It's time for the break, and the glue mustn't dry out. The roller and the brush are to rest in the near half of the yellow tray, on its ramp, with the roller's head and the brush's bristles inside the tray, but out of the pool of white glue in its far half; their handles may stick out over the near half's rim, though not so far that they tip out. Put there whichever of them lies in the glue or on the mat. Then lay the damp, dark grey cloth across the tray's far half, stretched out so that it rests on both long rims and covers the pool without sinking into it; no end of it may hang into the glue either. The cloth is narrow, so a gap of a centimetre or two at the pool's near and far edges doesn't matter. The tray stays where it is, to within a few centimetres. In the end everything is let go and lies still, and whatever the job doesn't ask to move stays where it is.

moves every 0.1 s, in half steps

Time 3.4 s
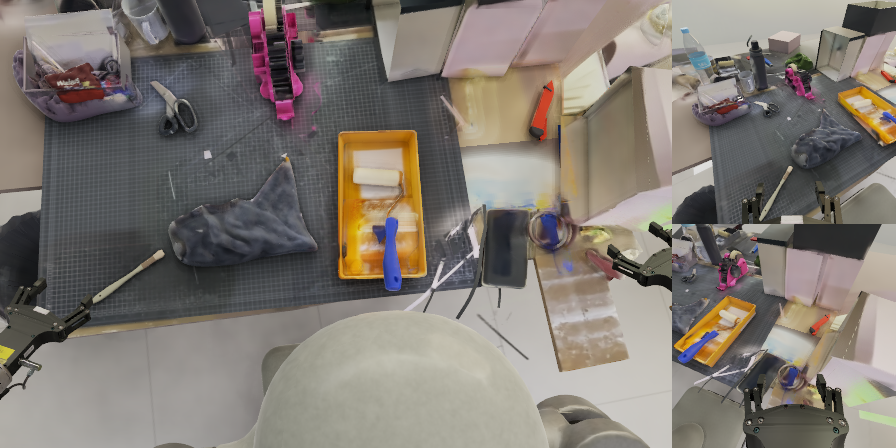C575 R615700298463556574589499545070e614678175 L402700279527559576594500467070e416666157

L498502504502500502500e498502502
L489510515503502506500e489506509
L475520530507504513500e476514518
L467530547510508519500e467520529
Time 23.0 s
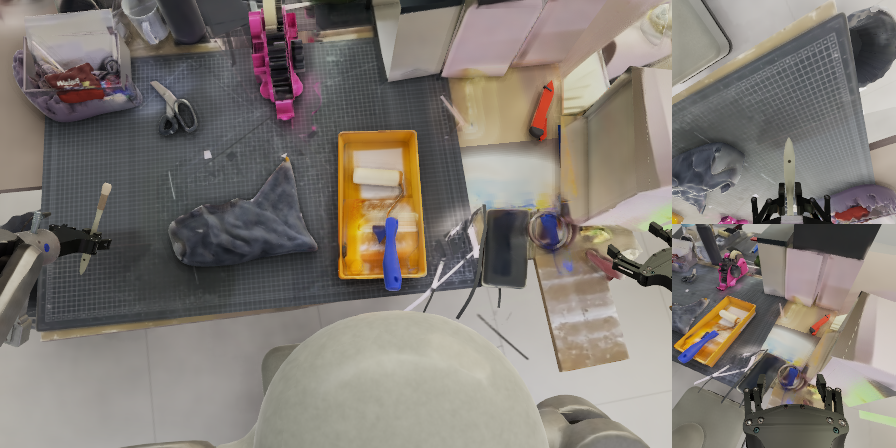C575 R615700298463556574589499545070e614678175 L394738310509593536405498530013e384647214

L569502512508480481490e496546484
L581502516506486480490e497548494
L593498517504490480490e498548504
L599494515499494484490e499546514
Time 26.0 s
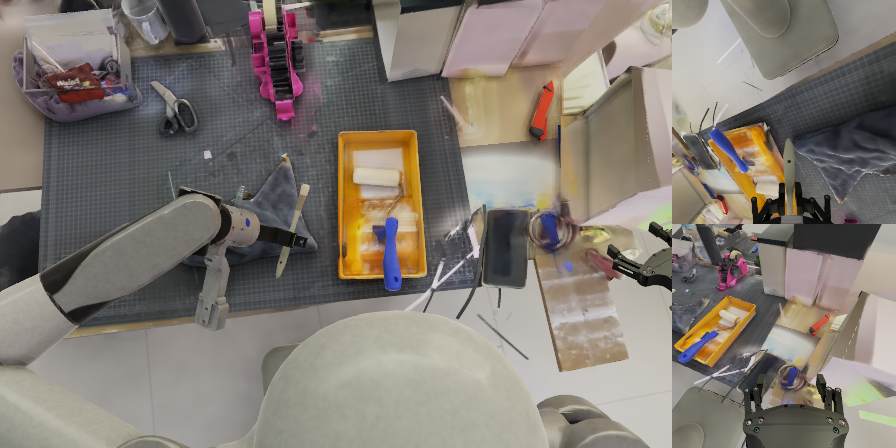C575 R615700298463556574589499545070e614678175 L486733307541591510412536533013e396664255

L615520497474488498490e573484603
L605526492473488506490e587474603
L592532484474486516490e598466595
L572534483478484524490e605458584
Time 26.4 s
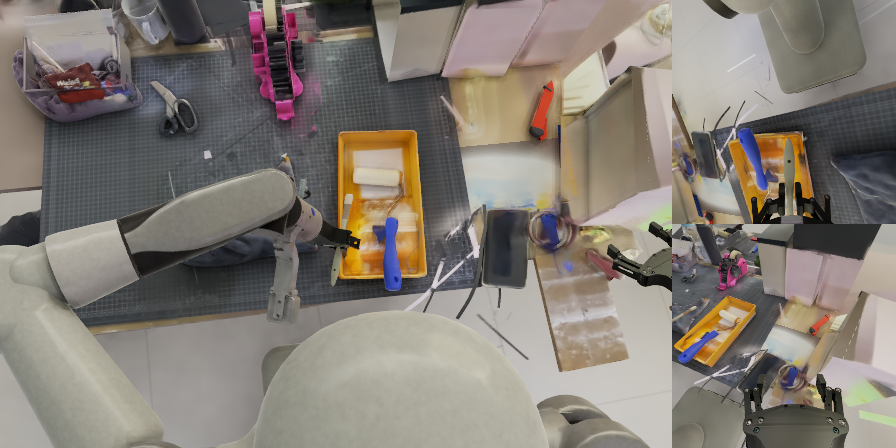C575 R615700298463556574589499545070e614678175 L506738304535594496408535514013e413658275

L554534481481484530490e608454570
L534534483485482535490e607454556
L519530488491482533490e601456540
L507524493495484532490e590460528
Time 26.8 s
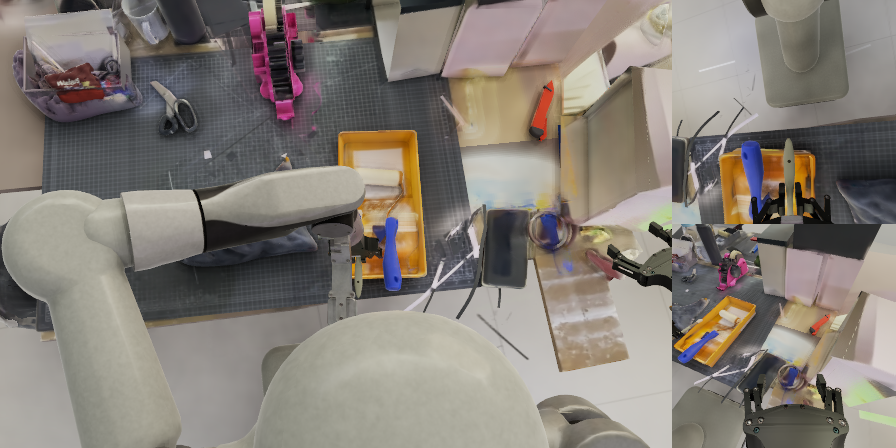C575 R615700298463556574589499545070e614678175 L513745300514598488401514498013e434650286

L500518496497486530490e577466517
L498512500500490522490e559476510
L498506504501494514490e534484505
L495502506501496506490e514494501
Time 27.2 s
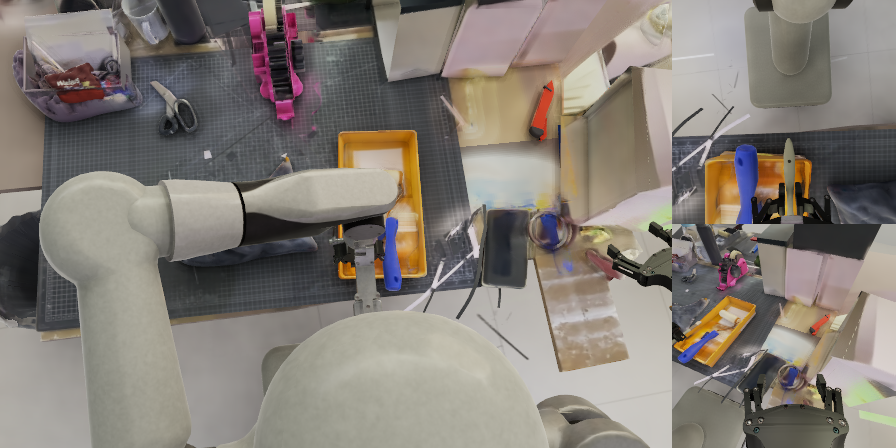C575 R615700298463556574589499545070e614678175 L513747299501599488400500491013e444645288

L498500504
hold
hold
hold
L500512502
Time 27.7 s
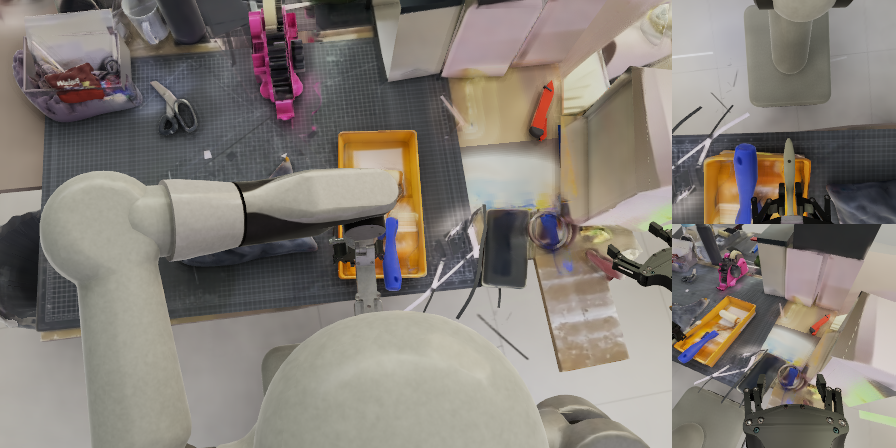C575 R615700298463556574589499545070e614678175 L513747299501599488400500490013e445646288

L500524500
L500532498
L502532498
L502530498
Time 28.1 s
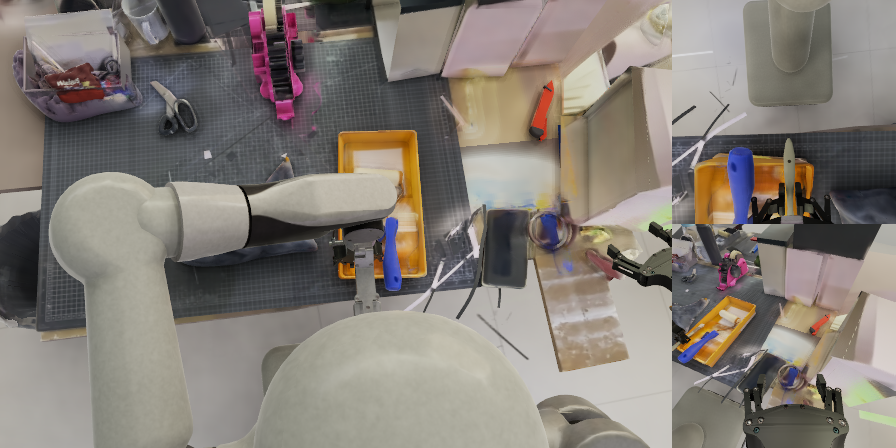C575 R615700298463556574589499545070e614678175 L513753299501599488400500490013e446648289

L500520498
L500514498
L502514500
L502510498500502500514
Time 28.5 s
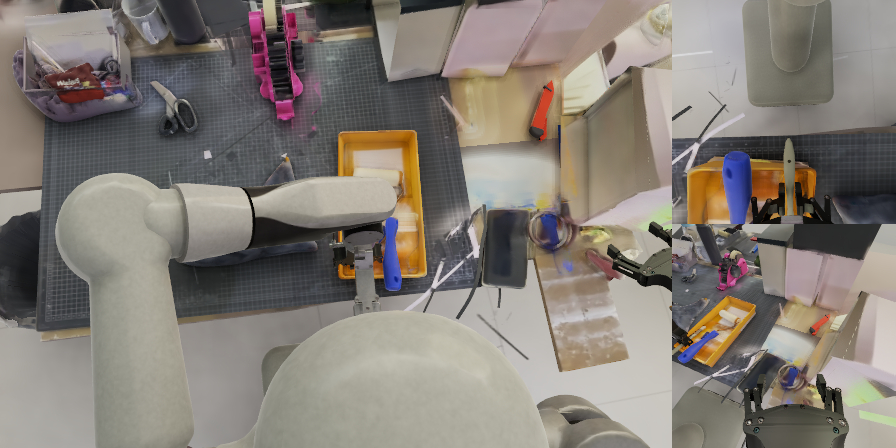C575 R615700298463556574589499545070e614678175 L513756299501599488400500490014e446650289

L500504498500502500513
L500502498500500500510
hold
hold
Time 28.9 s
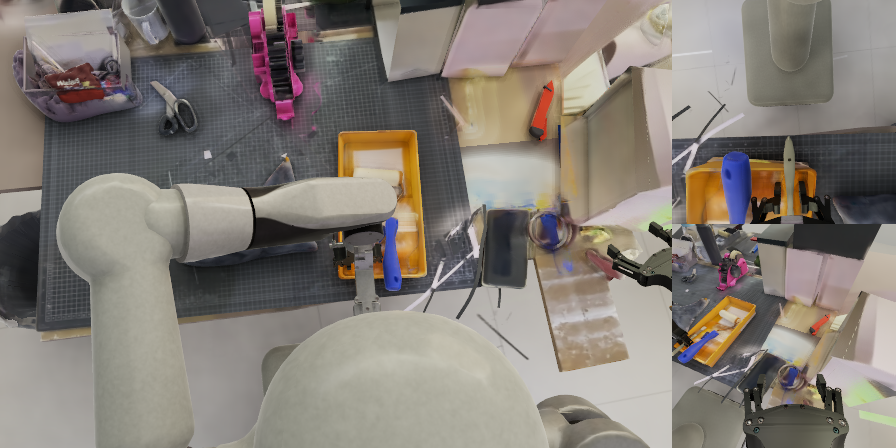C575 R615700298463556574589499545070e614678175 L513756299501599489400500490024e446650289

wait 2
L500490498
L500478500
L500468504
L500466504
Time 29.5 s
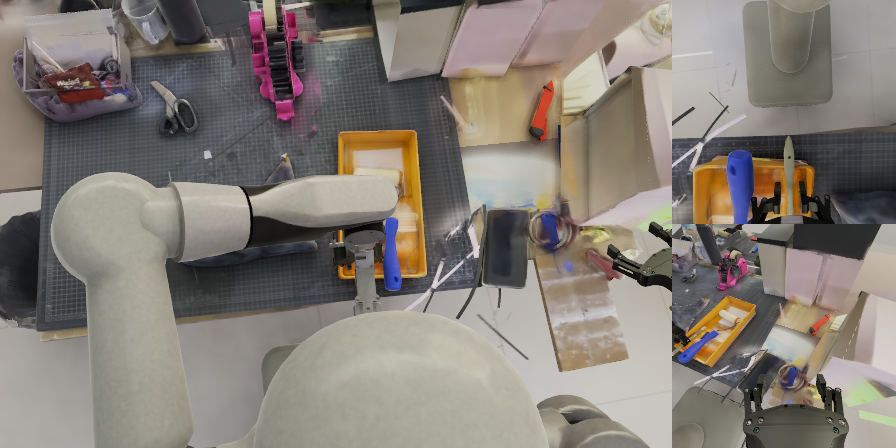C575 R615700298463556574589499545070e614678175 L513752299501599488400500491024e446648289

L500468502
L500468502
L500468502
L500468504e503466494
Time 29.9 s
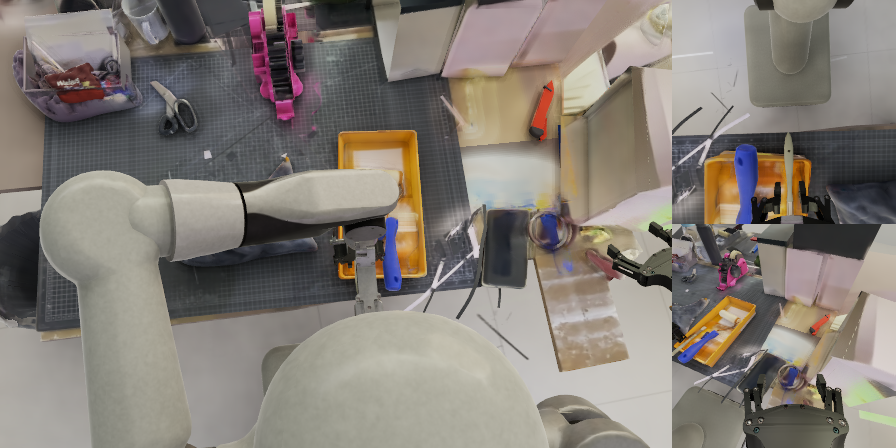C575 R615700298463556574589499545070e614678175 L513746299501599488400500490024e445644288

L500476504e507468495
L497488506
hold
hold
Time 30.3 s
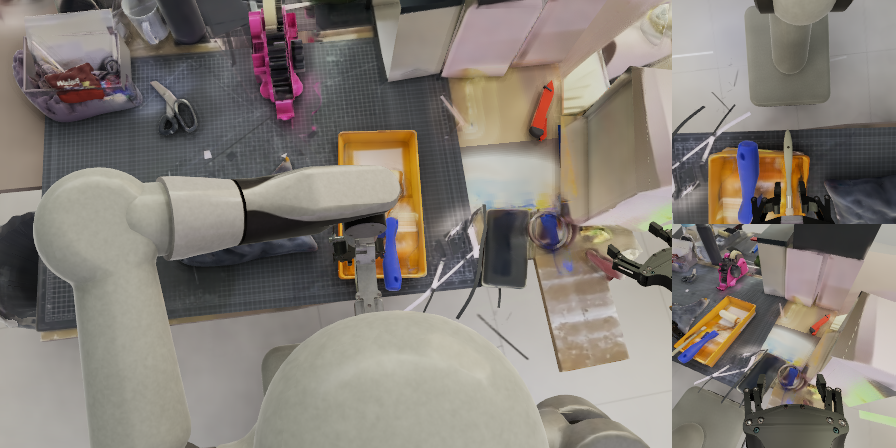C575 R615700298463556574589499545070e614678175 L513744299501599488400500490024e445641287

hold
L493496507500496500500e494498499
L471490531502484500500e476492494
L436482566504466502500e453486488
L399472595506448503500e432480478
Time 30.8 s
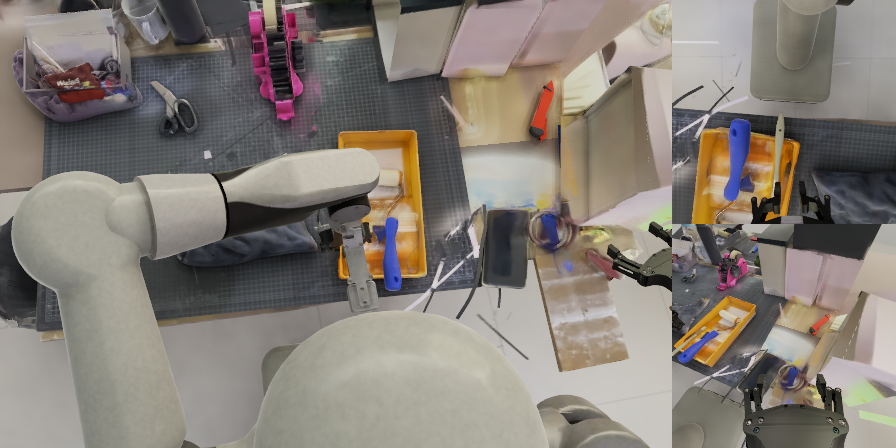C575 R615700298463556574589499545070e614678175 L504741307502599490403500474024e438639285

L365462610506434501500e413476468
L335452613508424499500e400476454
L311446605506416497500e393478440
L293442585505410492500e390484425
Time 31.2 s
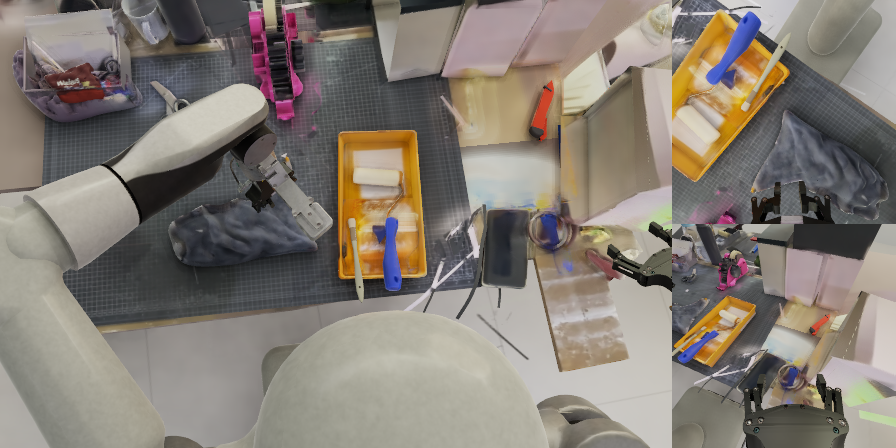C575 R615700298463556574589499545070e614678175 L470732328509600496432503427024e419635275

L281442564505406490500e392490414
L280444536503404484500e397498402
L286452508502406478500e405508395
L300464485500412476500e418518394
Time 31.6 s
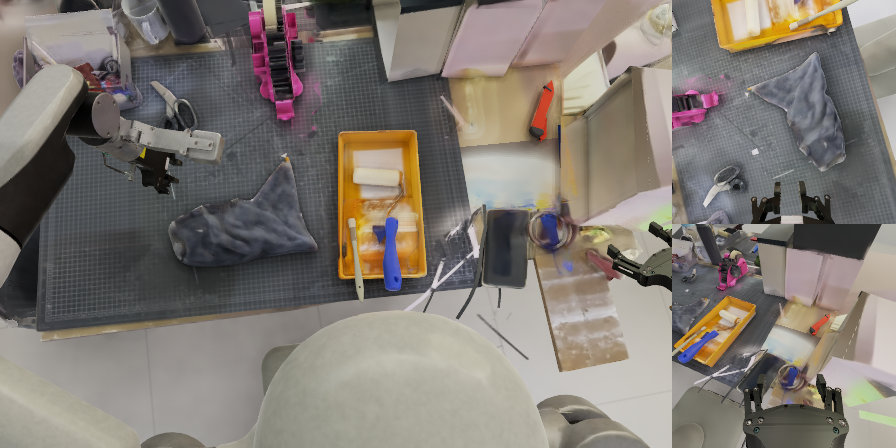C575 R615700298463556574589499545070e614678175 L427722334520598507494509401024e398635255

L322476467498420474500e433526397
L349486458499428472500e447532403
L378496454499438472500e460534414
L406502455500450476500e471530427
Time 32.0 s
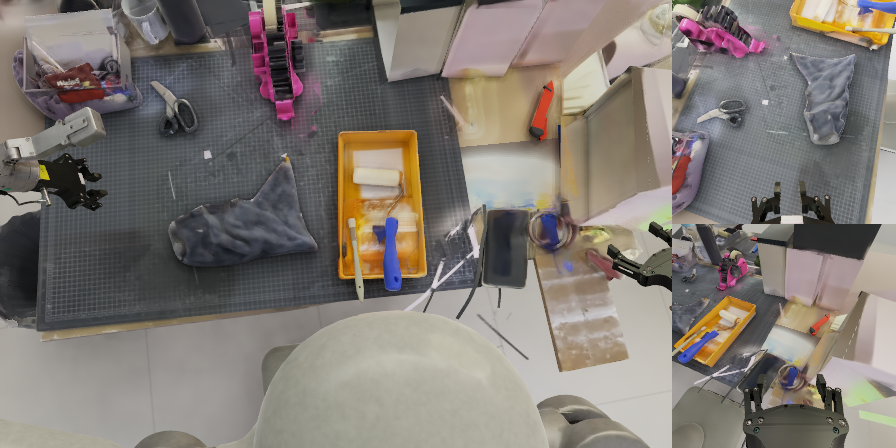C575 R615700298463556574589499545070e614678175 L399720326533592519543504410024e388641238

L433504464500464482500e481524446
L462502478499478488500e491516469
L485500491500492496500e497506488
L496498498
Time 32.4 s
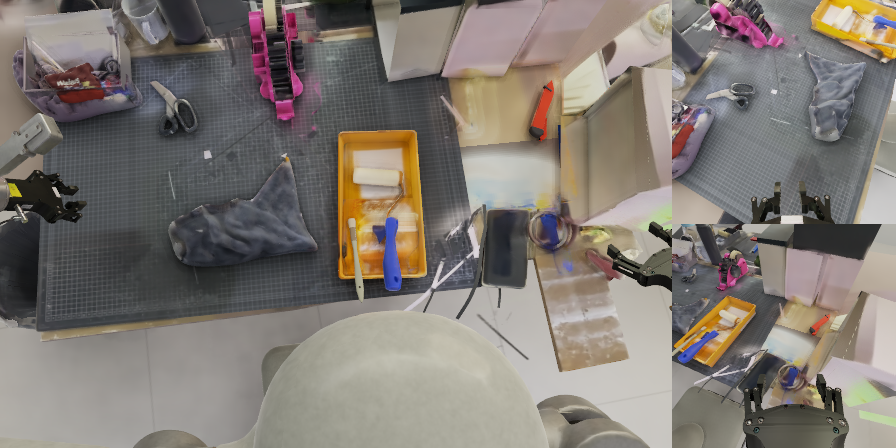C575 R615700298463556574589499545070e614678175 L392720322536590524555500416024e386644231

hold
hold
hold
R492504503498498504500e505502507
R469516513493490515500e524510524
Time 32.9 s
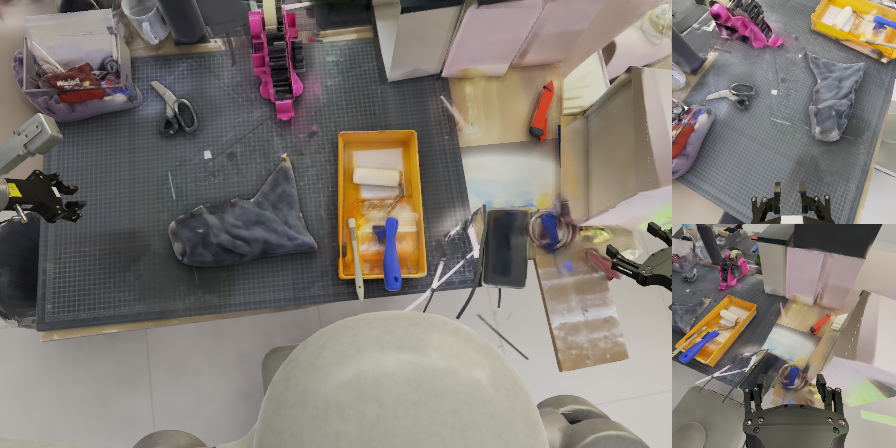C575 R613701298461556573589502546070e616678177 L392720322536590524555500416024e386643231

R439530526485480531500e545518552
R412540534476472538500e563520578
R395542532468464541500e571514601
R389540526460460540500e573504619
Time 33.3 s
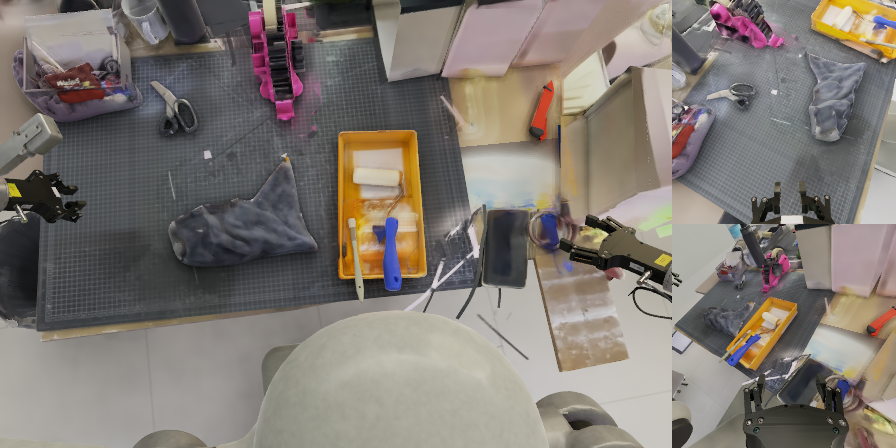C575 R595710303432553550572537559070e628680193 L392720322536590524555500416024e386643231

R398536517453460532500e568490631
R415528506450462523500e558474632
R440520502451468513500e544458627
R464514501453476504500e532448611
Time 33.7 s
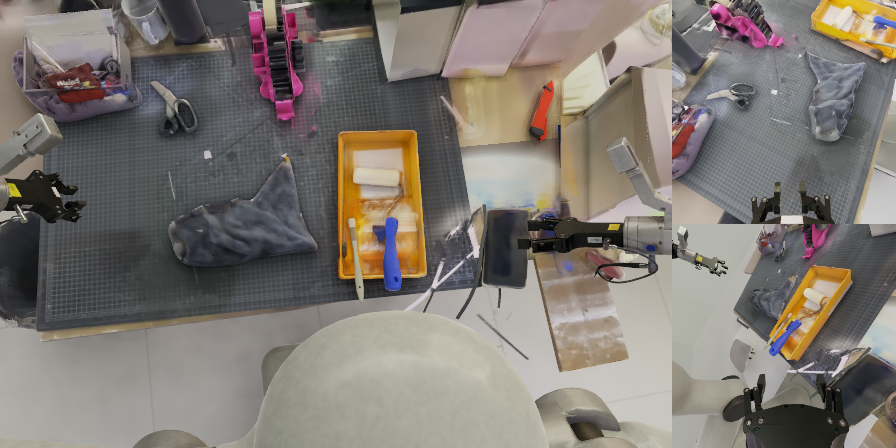C575 R579715303415552511549569553070e638675217 L392720322536590524555500416024e386643231

R484506501460484498500e520446590
R498502504470490495500e512454565
R504500504482496494500e504472541
R502498504494498497500e501488516
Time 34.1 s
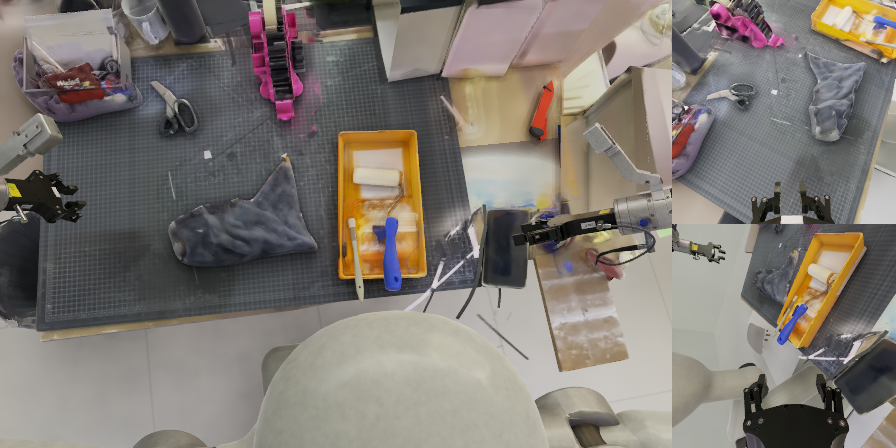C575 R578716303416554496548577543070e641668229 L392720322536590524555500416024e386643231

hold
hold
hold
hold
Re500502500
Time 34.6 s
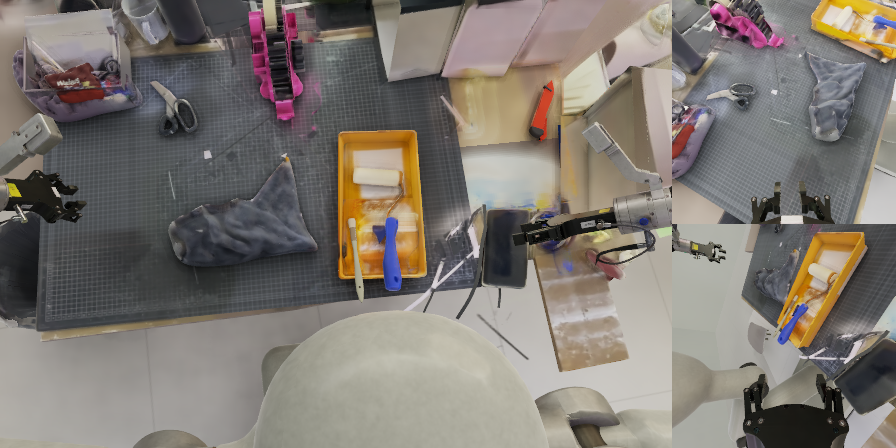C575 R578716303416554495547577543070e641667230 L392720322536590524555500416024e386643231

R496504500502498498500e500504500
R494508499506494497500e500504502
R488512499510490497500e500506504
R482514498513488495500e497510506
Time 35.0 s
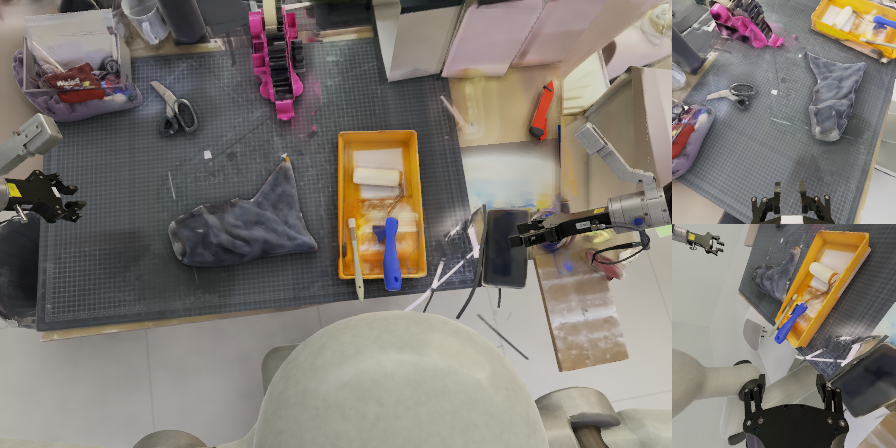C575 R576718303418557494547574549070e641668231 L392720322536590524555500416024e386643231

R480514500514486495500e497512508
R476516500518482496500e497512510
R472516499523478494500e497512512
R468516501525476494500e497514516
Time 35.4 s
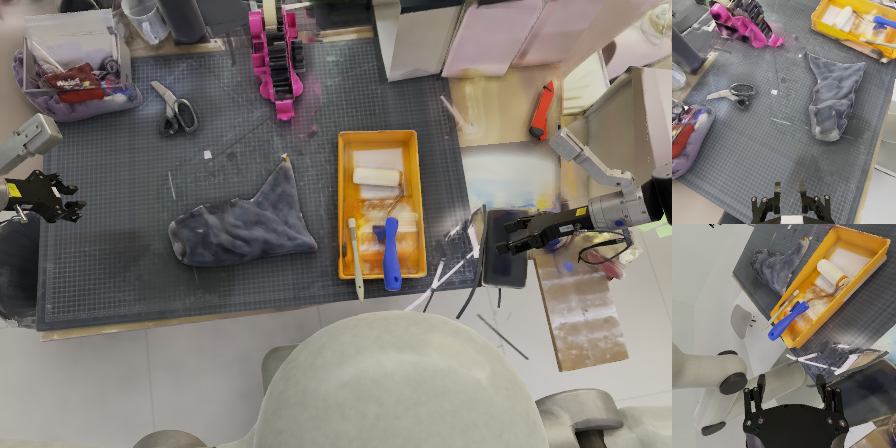C575 R572723303422562491542563565070e640670233 L392720322536590524555500416024e386643231

R466516503527474494500e496514518
R462514502529472493500e496512522
R460512502529468493500e496510524
R460512502531466493500e493510528
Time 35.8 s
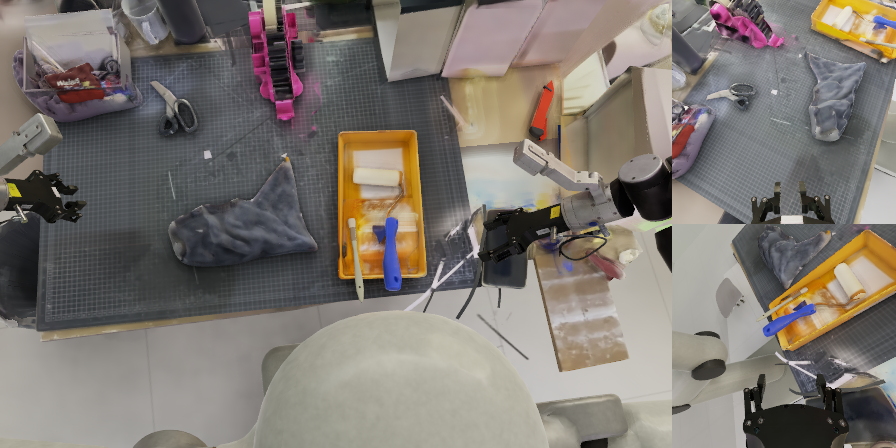C575 R565727303428568488530546584070e639672237 L392720322536590524555500416024e386643231

R459508504533464493500e493508528
R460506502533462493500e493504529
R461504504535460491500e493500531
R463504505535460491500e493496531
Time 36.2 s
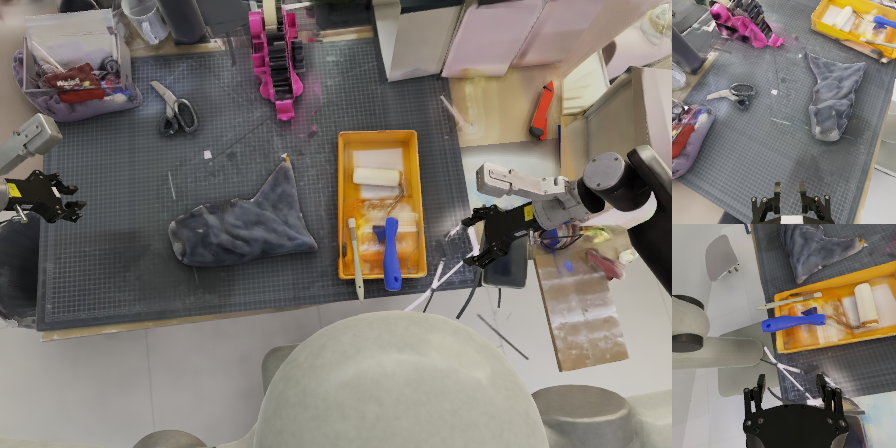C575 R558730303437576486506523597070e638673243 L392720322536590524555500416024e386643231

R466502503533460491500e493494531
R472500503533460491500e493492529
R474498504533460491500e493488529
R480500502531460489500e493484528
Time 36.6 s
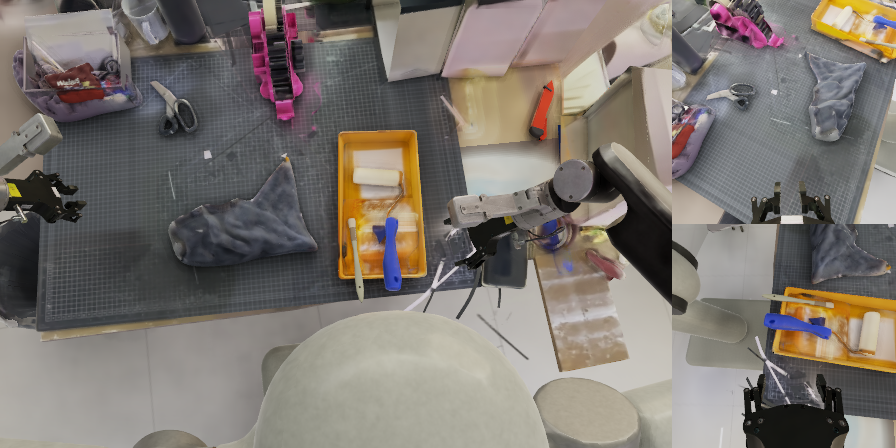C575 R554732303447584487478501598070e637671249 L392720322536590524555500416024e386643231

R484498502527462488500e493484528
R488496503525464488500e494482526
R490496503525466490500e496480522
R494496503523468490500e496480518
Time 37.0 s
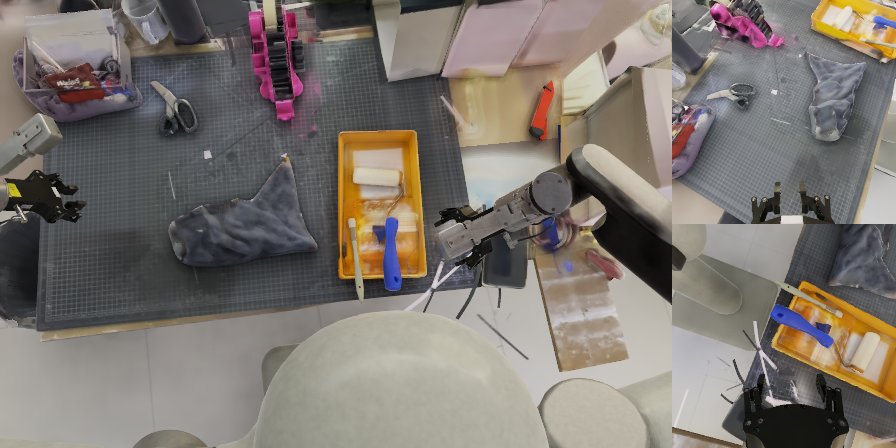C575 R552733303457590491454487588070e636667253 L392720322536590524555500416024e386643231

R498498504519472490500e497482516
R498498502517474492500e497484514
R500496502515478493500e497486510
R500496502511484493500e497488508
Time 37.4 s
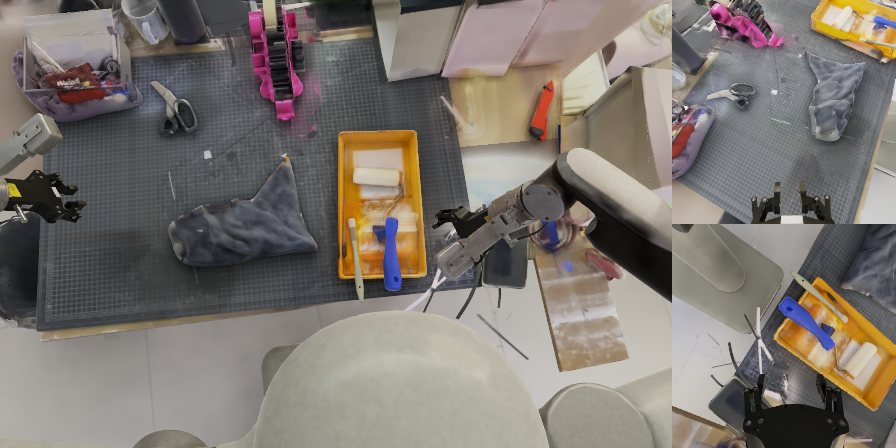C575 R553733304464593494439481577070e636664255 L392720322536590524555500416024e386643231

R500498502509488495500e497490508
R498498500504492496500e498494504
Re500498502
hold
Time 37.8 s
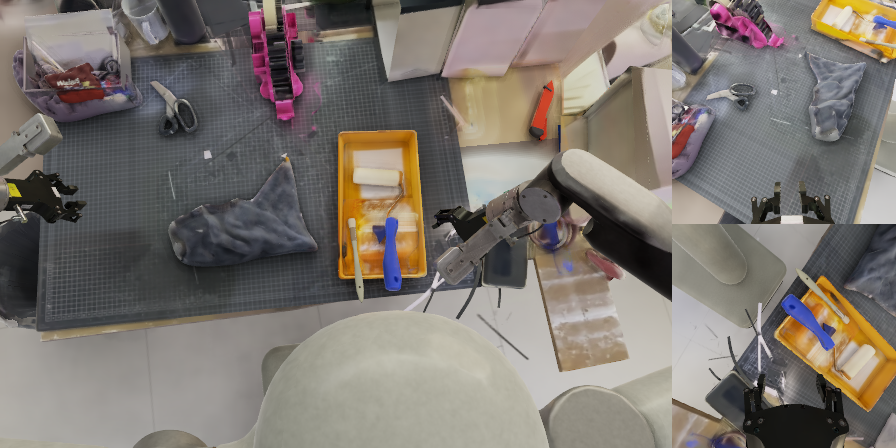C575 R553732304466594495435481574070e635663257 L392720322536590524555500416024e386643231

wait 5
R492502499500496502500e497500506
R470506497498486504500e488502525
R446510493495474506500e473502554
R425514487493462505500e457496574
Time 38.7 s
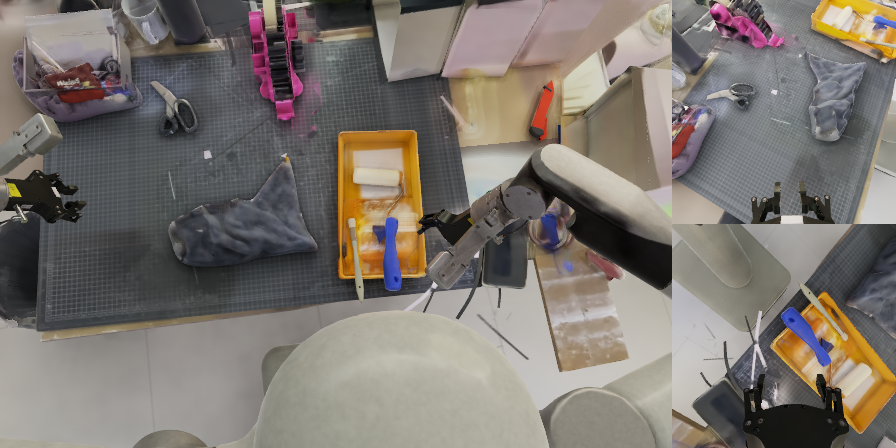C575 R545734302465593488426481564070e631663264 L392720322536590524555500416024e386643231

R419516484494452503500e439488591
R421518483494446499500e425474597
R433520484495446493500e411460594
R451520489497448488500e402448585
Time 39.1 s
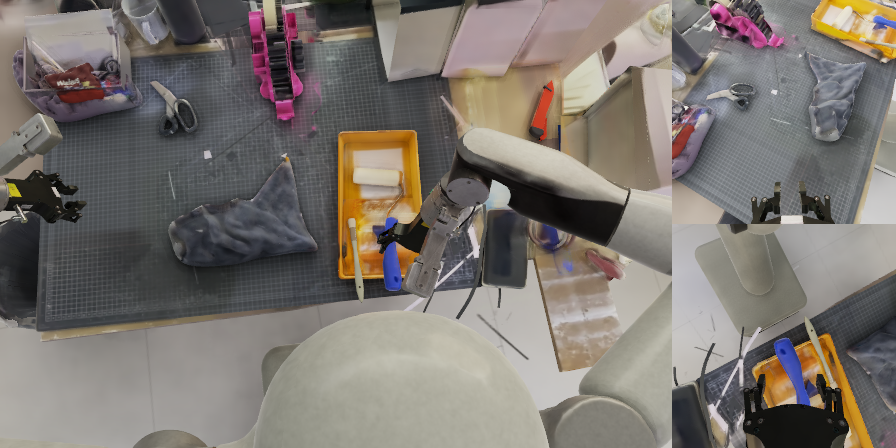C575 R531739298475592471407485533070e616657282 L392720322536590524555500416024e386643231

R470518499499452484500e401440571
R487514509504456480500e405438553
R501510516506464480500e416442536
R504504518503476484500e436454522
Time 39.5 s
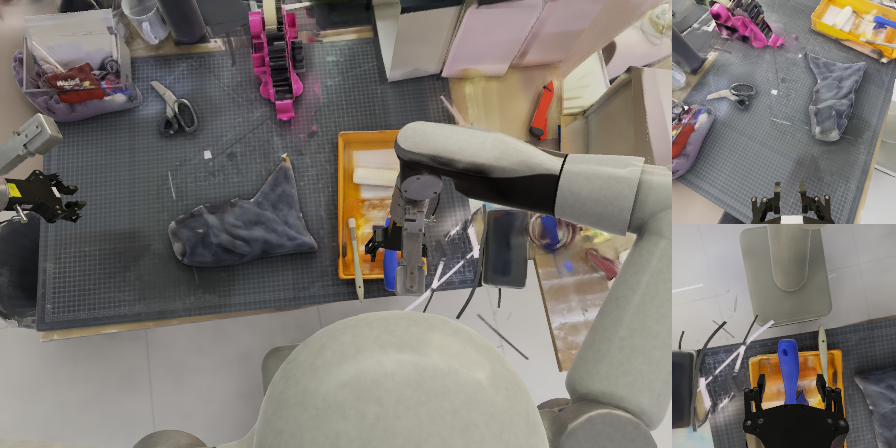C575 R529742299496595468400497504070e598647293 L392720322536590524555500416024e386643231

R505500514503486490500e461472510
R501498508502494496500e486488503
hold
hold
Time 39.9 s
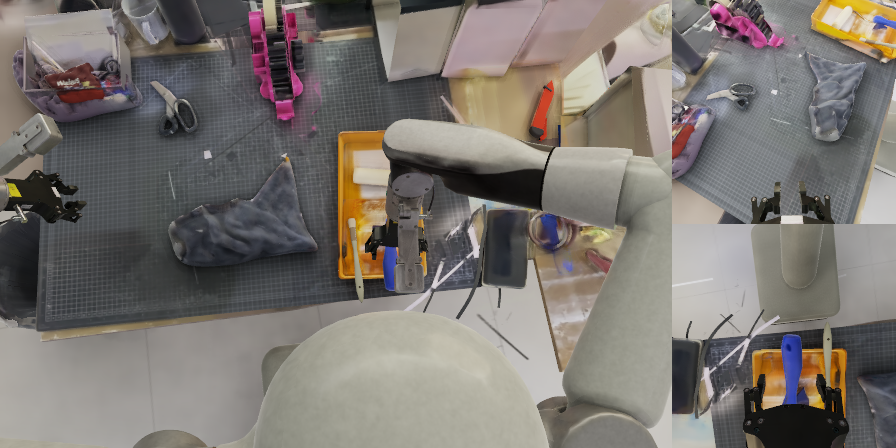C575 R529742300501595469400500500070e594644294 L392720322536590524555500416024e386643231

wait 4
R498506500500500500495
R498512500500500500495
R500520500500500500482
R500524500498500500484e478486504
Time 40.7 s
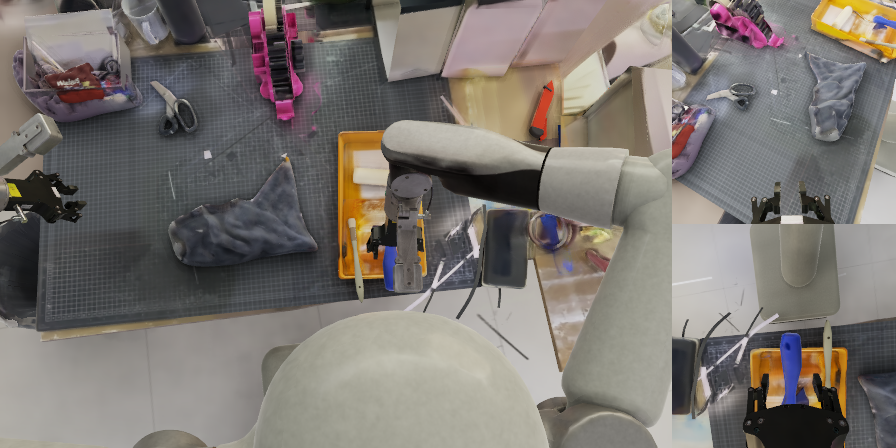C575 R529744300500595468400500500056e593644294 L392720322536590524555500416024e386643231

R500526500498500500490e475484506
R504518504
R502514502
R500514500500500500493
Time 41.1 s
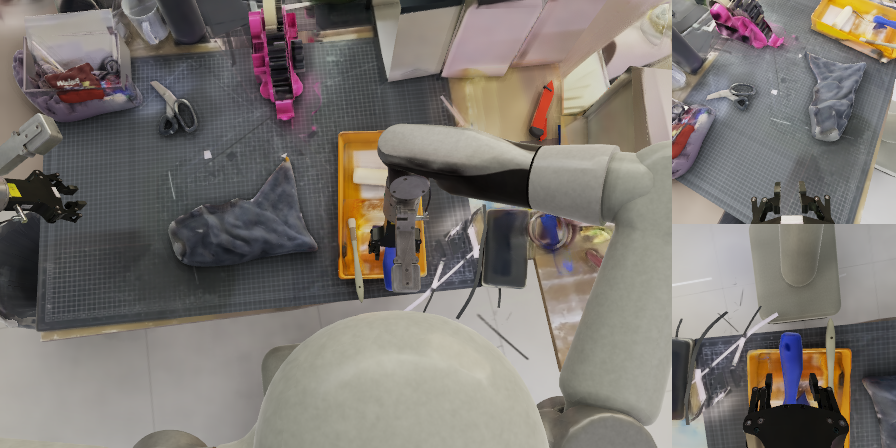C575 R529748301500595469400500500050e590643295 L392720322536590524555500416024e386643231

R500516498500500500493
R500518498500500500495
R500516498
R500514498
